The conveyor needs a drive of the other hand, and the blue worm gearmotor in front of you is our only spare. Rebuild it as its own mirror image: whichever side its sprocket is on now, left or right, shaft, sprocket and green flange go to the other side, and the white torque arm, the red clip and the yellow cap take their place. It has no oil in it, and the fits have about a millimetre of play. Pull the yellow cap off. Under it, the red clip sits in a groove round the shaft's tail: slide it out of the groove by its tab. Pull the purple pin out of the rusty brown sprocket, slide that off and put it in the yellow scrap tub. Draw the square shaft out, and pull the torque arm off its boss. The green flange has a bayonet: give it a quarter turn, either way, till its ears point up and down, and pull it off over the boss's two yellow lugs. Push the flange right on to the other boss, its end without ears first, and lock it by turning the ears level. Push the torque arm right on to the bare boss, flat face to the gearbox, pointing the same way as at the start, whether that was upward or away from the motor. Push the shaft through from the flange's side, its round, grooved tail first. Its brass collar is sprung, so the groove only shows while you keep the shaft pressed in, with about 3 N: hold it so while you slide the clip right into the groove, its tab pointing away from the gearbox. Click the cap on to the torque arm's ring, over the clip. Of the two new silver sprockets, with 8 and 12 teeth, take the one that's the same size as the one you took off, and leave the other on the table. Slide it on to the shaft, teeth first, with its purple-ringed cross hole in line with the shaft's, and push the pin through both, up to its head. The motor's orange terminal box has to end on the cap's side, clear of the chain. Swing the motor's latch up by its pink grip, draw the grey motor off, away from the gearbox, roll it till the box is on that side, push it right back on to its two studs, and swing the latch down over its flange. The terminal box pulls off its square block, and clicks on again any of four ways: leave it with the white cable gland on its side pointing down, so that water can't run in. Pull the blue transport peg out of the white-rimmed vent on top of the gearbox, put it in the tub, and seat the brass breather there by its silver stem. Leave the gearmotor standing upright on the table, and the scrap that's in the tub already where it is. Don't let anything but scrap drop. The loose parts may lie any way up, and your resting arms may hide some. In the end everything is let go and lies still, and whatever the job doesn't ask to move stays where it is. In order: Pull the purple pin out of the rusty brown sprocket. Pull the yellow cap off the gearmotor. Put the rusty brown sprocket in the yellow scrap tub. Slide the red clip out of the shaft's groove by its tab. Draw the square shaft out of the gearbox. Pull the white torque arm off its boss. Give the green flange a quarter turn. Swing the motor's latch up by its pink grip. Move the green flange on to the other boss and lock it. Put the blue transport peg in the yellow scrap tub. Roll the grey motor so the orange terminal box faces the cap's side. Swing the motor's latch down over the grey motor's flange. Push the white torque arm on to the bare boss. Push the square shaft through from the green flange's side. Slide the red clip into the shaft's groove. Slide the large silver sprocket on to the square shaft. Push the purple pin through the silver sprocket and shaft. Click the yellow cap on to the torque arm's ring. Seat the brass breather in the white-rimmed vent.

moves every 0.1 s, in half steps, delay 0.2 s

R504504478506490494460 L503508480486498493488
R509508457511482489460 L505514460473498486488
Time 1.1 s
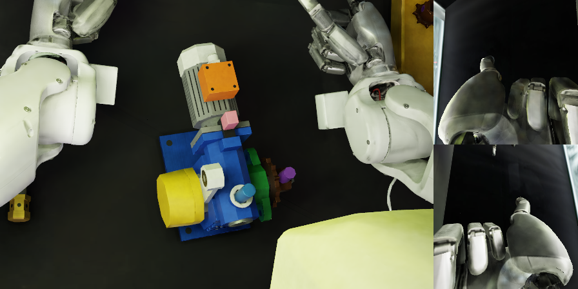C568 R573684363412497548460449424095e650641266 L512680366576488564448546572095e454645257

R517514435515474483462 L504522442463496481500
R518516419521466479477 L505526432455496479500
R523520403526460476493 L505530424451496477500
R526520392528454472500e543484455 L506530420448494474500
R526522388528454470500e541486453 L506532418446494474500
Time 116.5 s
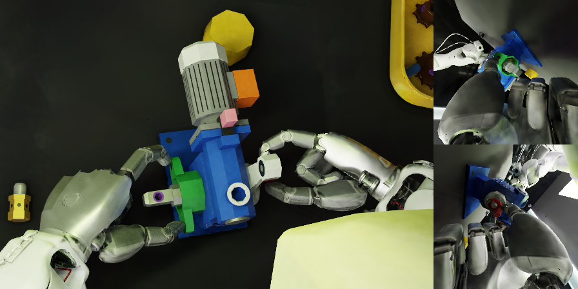C568 R567704305410537475515472405025e663632258 L532706296577561519477499597073e441654211

R541482511 L439492506497502508500
R522490506 L438496532494504522500
R504498500 L436502556494506534500
L429502575493508540500
Re505508490 L422502585493508544500
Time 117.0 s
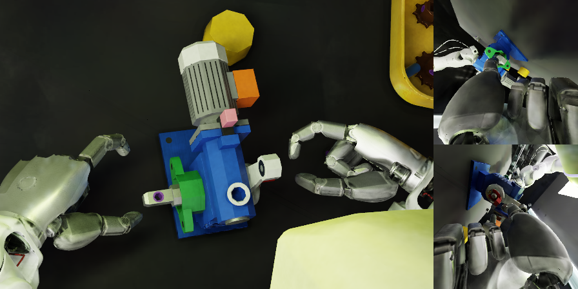C568 R575700307410537476514472405026e666628254 L517705300570570515480499598073e436645213

Re505510488 L422502587495508546500
L422502585495508546500
L424500587495508544500
L426500587495508544500
L426500587497508546500e523498576
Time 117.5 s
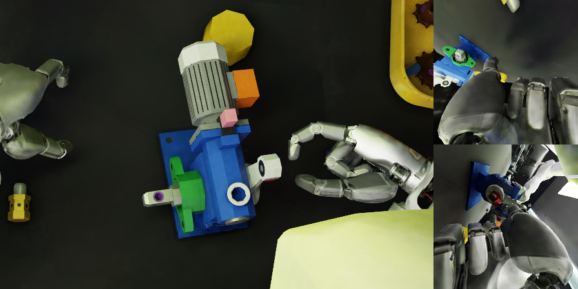C568 R575700307411537475515472405026e666629253 L496707323534594505488499599073e437645225

L428500587497508546500e525492578
L428498589499508546500
L430496589499508546500
L432496586499508546500
L436496584499508544500e544460583
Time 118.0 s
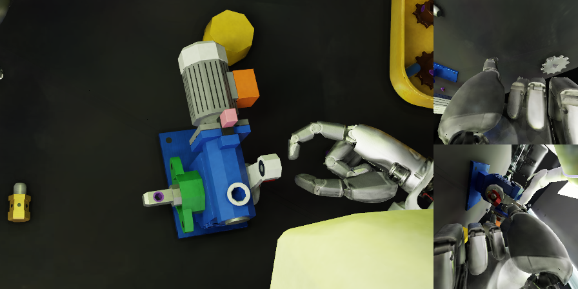C568 R575700307410537475515472405026e667630253 L474708346489599501496499600073e445645245

Re503508490 L445496572499506538500e545458575
Re503510490 L455490565502504532500
L471496546500504524500
L480498533501502518500
L491500517499502508500e519482521
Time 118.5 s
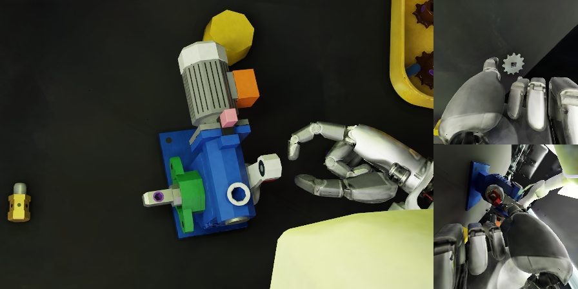C568 R575700307411537475515472405026e667631252 L457708365454589501501499600073e456638264

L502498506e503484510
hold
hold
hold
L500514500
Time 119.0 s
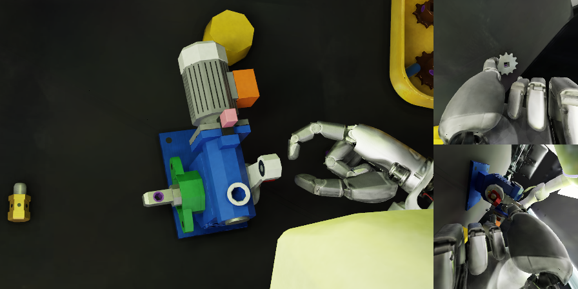C568 R575700307410537475515472405026e667631252 L455708369449586501502500600073e460636268

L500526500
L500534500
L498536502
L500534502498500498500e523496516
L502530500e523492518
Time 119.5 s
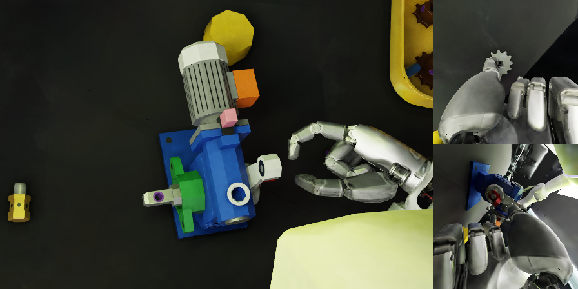C568 R575700307410537475515472405026e667631252 L455713369449586502502499600073e462638269

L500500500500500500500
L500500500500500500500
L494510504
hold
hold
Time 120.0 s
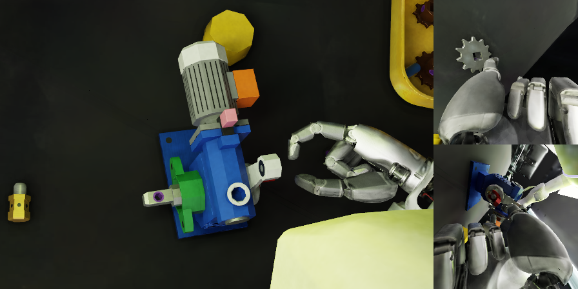C568 R575700307410537475515472405026e667631252 L453714370448586503502498600073e464638270

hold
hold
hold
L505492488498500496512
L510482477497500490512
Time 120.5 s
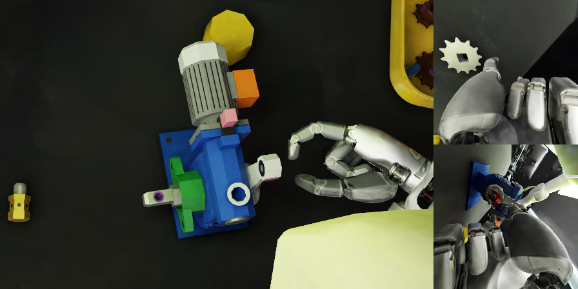C568 R575700307410537475515472405026e667631252 L453714370448586503502498600073e464638270

L511472461497498482506
L518466449496498478500
L520482437496502476500e435464453
L527498430498506474500e439468448
L514510441499506484500
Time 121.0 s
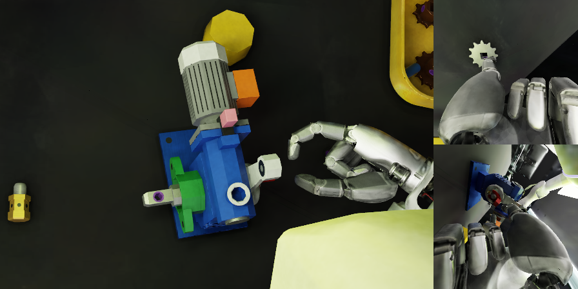C568 R575700307410537475515472405026e667631252 L459708360462593500502501600085e452635261

L509522455501508490500
L504532472500506494500
L499538482
L501538486
L501534490
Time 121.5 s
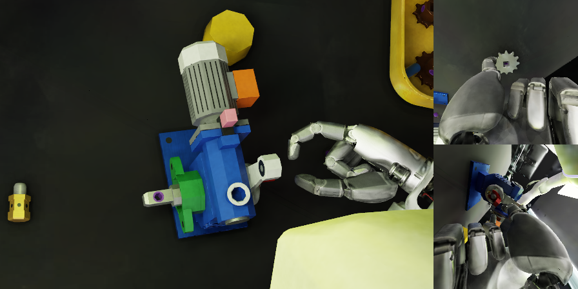C568 R575700307410537475515472405026e667631252 L462713348474597502509500600085e443632252

L500518494
L500504498
hold
hold
R493478508497504512521 L500500500502500500460
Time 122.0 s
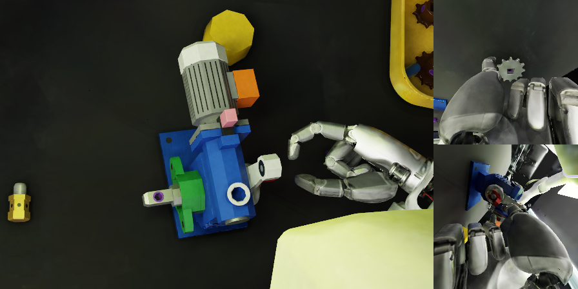C568 R575700307410537475515472405026e667631252 L462718346474597502509501600085e443634252

R485456515492508522521 L500500500502500500460
R477434520490512533510 L500500500502498500460
R472418524489516543500 L500500500502498500460
R466404528487518549500 L500500500502498500460
R462392533486520555500 L500500500502498500460
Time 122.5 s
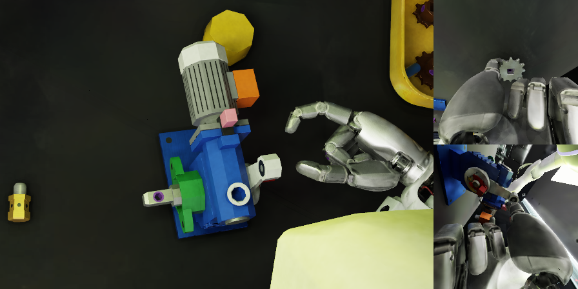C568 R571689311403517481513469406046e667632251 L462718346474596503508499600059e443634252

R459388535486520557500e488536499 L500482500
R462390533484520555500e484544499 L500464500
R466402530485518549500 L508452499502500494490
R468412526489516545500 L518446495505500488490
R475430520492512536500 L537446491510496473490
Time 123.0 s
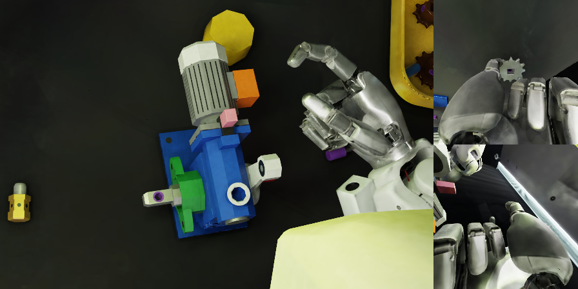C568 R561659320406465501513462408046e663640252 L463713346475597503508498600058e441633250

R479446515492508528500e476544496 L555448484515496459490
R489472509497506516500e485542485 L568442479517496451490
L578436477520494445490
L580434477520494443460
L580434477520496441460
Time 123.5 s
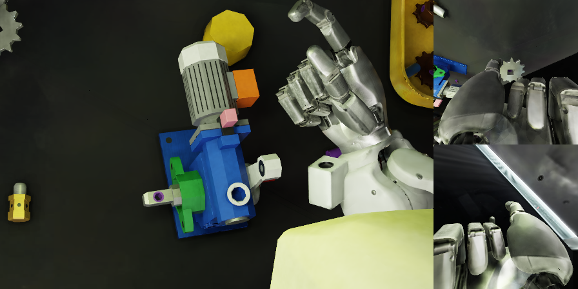C568 R556645325419443512515460409046e658648252 L478697342511598515503484599056e435629240

Re497524480 L580434477522494441460
Re496530474 L582436476520494443490
L582436476518496441490
L584434478520496441490
L584434478520494441490
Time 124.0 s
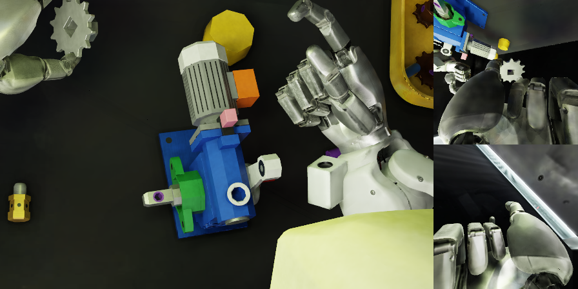C568 R556645325419443512515460409046e657651250 L499680337555576533487469594056e432629232

Re494530474 L586434476520496441490
Re492532471 L586436476518496441490
L586436476518496441490
L584438478518496443490
L584438478518498443490
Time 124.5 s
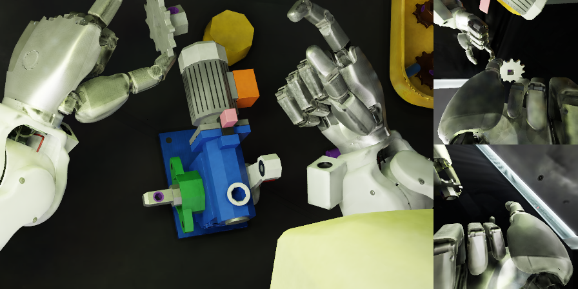C568 R556645325419442512515460410046e656655247 L524659329586521547461465585056e437640235

Re494524478 L571448481515498453490
Re492526475 L559458484511498461490
L541468489508498470490e567578481
L531478492506498478490e555558482
L516490495501498488490
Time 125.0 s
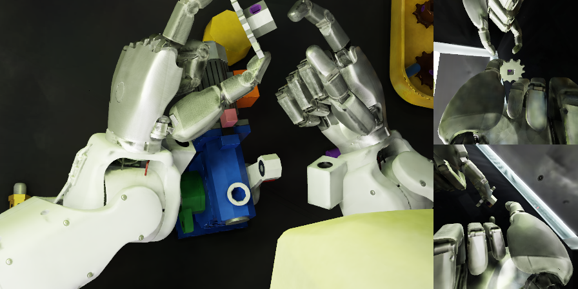C568 R556645325419442512515460409046e656657245 L541645325584478549447472580056e452659239

L504498498
hold
hold
hold
hold
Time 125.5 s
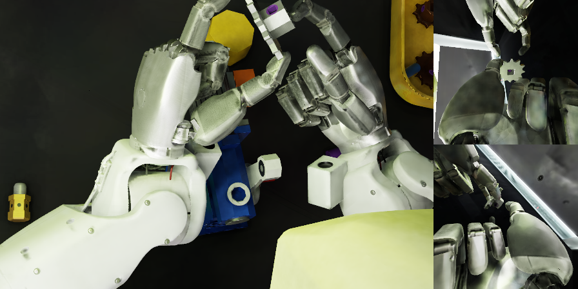C568 R556645325419443512515460409046e655658245 L545643323581468549443476579056e459667237

hold
R490494501502496502500
R482486505504492504500
R476482504
R472480504
R474480504e478520502
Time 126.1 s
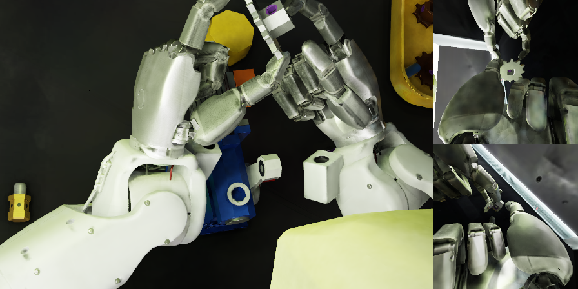C568 R554643325420441508519462409046e653659246 L545643323581468549443476579055e459667237

R476482502e478520500
R486492501
R498496500
hold
hold
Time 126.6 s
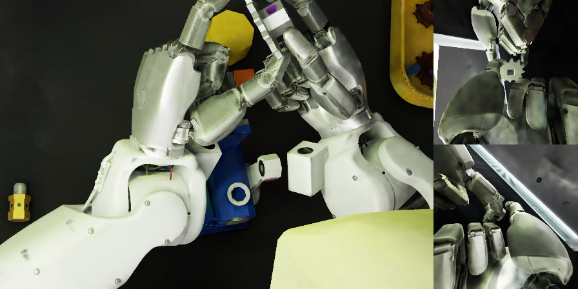C568 R548639326420441508519462409046e649662248 L545643323581468549443476579055e459667237

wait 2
R500500502500500500460
R500500502500500500460
R500500500500500500476
R500500500500500500476
R500500500500500500476
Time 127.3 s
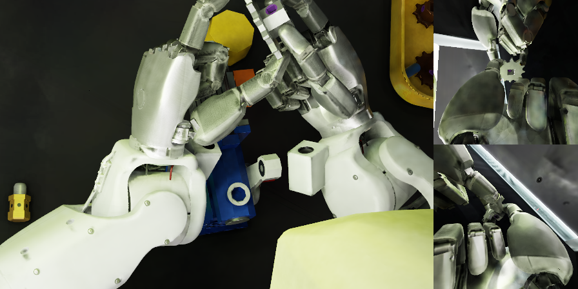C568 R548639326420441508519462409028e649662248 L545643323581468549443476579055e459667237

R500500500496502498490
R500500500494502498490
hold
hold
hold
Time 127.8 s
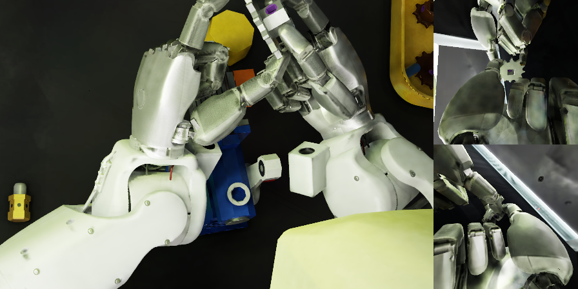C568 R548639326419442510518460410027e650662248 L545643323581468549443476579055e459667237

hold
L500500500502500500524
L500500500502500500524
L500500500500502500518
hold
hold
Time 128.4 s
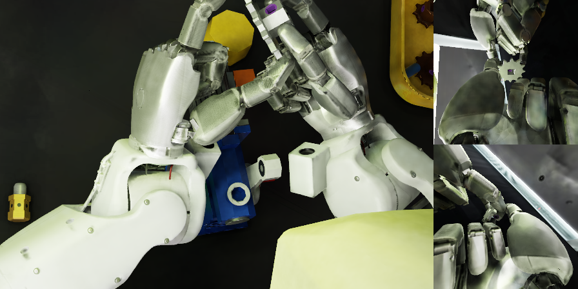C568 R548639326419442510518460410027e650662248 L545643323581468549443476579071e459667237

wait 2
L485506491
L469512482
L462516473500500504500
L458518465500502506500e476500438
R508508497505494492490 L476510476502514528500e461478457
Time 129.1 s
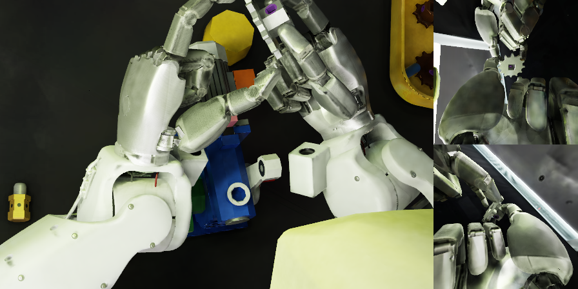C568 R548639326419442510518460410027e650661248 L540644321582468548444475579073e456665233

R516516495509488485490 L495504488505524550500
R527526492518480475490 L499498492508526557500
R533532488522474467490 L501498490508526557500
R529538484525470460490 L503498490506526557500
R524540478529466456490 L505496490506528559500
